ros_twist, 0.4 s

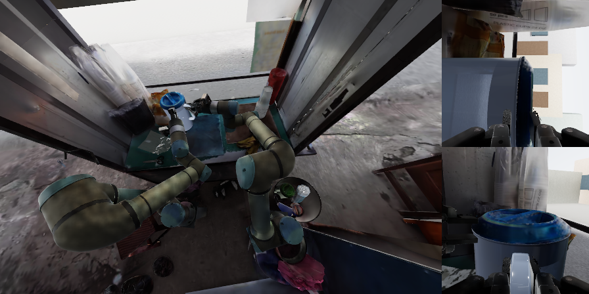R 616 311 1074, 16 97 -17, 99 -16 2, 22. L 554 375 1104, 90 42 -13, 12 5 99, 22. Camera 63 11 1654, 44 9 -89, 10 -99 -5

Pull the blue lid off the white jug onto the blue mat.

right_twist: {linear: {x: -0.001, y: 0.000, z: 0.001}, angular: {x: 0.00, y: 0.00, z: 0.00}}
right_gripper: {position: 0.000}
left_twist: {linear: {x: 0.001, y: 0.002, z: 0.036}, angular: {x: 0.00, y: 0.00, z: 0.00}}
left_gripper: {position: 0.022}
